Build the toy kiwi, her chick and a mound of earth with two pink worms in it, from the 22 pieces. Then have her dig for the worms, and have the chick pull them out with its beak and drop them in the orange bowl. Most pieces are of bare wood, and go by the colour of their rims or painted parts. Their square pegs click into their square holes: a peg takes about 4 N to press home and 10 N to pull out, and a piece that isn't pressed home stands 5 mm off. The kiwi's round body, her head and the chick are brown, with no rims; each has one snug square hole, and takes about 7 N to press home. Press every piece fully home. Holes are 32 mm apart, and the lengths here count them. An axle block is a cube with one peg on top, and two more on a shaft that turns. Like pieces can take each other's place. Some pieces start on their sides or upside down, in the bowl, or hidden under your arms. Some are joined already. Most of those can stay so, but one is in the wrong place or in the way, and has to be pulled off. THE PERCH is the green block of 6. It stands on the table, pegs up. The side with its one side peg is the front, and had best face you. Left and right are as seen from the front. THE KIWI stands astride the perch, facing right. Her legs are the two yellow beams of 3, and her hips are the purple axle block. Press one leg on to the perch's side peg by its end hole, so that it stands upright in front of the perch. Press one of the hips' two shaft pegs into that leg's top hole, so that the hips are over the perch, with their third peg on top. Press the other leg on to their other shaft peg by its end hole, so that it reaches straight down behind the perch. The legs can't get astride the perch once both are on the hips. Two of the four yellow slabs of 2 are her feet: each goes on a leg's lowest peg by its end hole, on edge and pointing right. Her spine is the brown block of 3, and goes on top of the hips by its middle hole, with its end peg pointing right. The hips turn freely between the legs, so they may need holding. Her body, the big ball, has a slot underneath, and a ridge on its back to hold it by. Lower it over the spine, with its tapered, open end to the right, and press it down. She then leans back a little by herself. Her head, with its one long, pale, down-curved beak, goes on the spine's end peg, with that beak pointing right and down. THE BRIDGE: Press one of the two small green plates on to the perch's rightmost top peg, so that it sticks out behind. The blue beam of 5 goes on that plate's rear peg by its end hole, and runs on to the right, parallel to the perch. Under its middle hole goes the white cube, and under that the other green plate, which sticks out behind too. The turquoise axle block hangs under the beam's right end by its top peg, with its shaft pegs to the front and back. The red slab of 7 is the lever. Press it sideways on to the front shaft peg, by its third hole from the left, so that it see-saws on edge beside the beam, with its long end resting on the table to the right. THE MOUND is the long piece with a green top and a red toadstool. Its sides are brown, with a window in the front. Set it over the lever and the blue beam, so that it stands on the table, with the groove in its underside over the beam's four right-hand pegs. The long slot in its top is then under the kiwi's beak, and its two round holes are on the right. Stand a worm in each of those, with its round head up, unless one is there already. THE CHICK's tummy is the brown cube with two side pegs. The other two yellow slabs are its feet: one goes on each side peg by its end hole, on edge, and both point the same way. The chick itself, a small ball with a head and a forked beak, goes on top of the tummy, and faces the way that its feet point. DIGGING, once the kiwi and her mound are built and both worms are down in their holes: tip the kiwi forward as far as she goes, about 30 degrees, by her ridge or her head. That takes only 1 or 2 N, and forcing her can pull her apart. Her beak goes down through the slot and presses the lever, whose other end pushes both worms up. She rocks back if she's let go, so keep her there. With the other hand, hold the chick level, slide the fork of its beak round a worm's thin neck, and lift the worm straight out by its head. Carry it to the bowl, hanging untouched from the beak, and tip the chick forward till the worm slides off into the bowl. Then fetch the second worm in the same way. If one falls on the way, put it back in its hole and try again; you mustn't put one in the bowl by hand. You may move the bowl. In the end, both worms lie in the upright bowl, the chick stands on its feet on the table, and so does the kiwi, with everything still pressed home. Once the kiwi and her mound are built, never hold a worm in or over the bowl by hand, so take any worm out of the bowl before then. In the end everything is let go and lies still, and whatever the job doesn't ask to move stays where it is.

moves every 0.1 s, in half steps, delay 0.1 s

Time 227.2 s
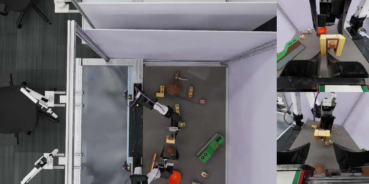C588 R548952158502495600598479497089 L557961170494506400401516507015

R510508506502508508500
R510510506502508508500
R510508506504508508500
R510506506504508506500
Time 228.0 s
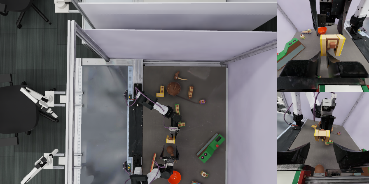C588 R548952158502495600598479497089 L557961170494506400401516507015

R510510506502508508500
R510508506504508508500
R508506510504508508500
R506506512504506508500
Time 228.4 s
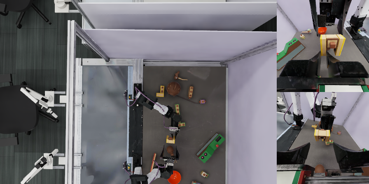C588 R548952158502495600598480497089 L557961170494506400401516507015

R506506512504506510500
R506506510504508510500
R508506510504508510500
R510506510504508508500
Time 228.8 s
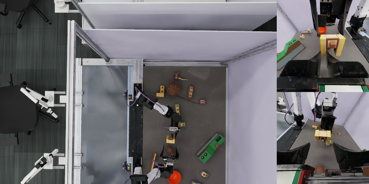C588 R548952159501495600598480498089 L557961170494506400401516507015

R510506514504510508500
R512506520504510508500
R514506524504510508500
R516504524504512508500
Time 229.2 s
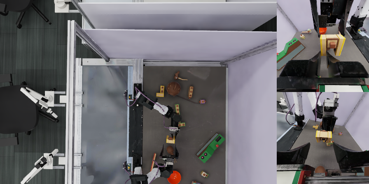C588 R547953160499495600598481500089 L557961170494506400401516507015

R520502524504514508500
R524500524504514506500
R524498524504514504500
R526496523504516504500
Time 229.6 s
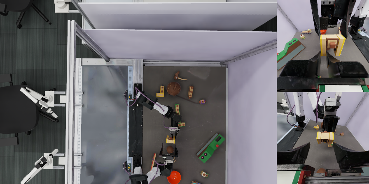C588 R546954163498495600599483501089 L557961170494506400401516507015

R528494525504516502500
R528492523504516502500
R526490525502514502500
R523488528502510500500 L496496496
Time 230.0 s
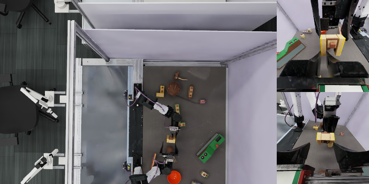C588 R547954165501494600599484498089 L558962171495506400401515505015

R521488530502508500500 L496496496
R519490528502508500500 L494496494
R516488524502506498500 L492496492
R514490520502506498500 L492496492
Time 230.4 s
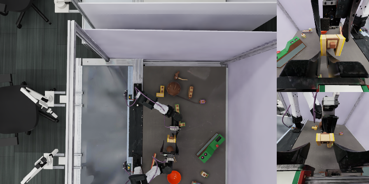C588 R548954167503495600599485497089 L559962172496506400401515505015

R516492512502506500500 L496496494
R518490508502508498500 L498496496
R518490508504508498500
R518490508504508498500 L500496498
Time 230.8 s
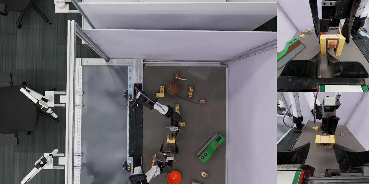C588 R547954168502495600599485498089 L558962171495506400401515506015

R518490508504508498500
R518490508504508498500
R518490508502508498500
R518492508502508500500
R520492508502508500500
R520494506502508500500
R518494506502508500500
R518494506502508500500
R518494506502508500500
R518494506502508500500
R518494506502508500500
R518494506502508500500
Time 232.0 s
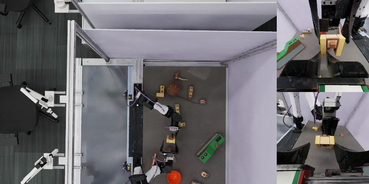C588 R547953168501494600599484498089 L558962171495506400401515506015

R516496506502508502500
R514500504502506502500
R508504502
R506504502
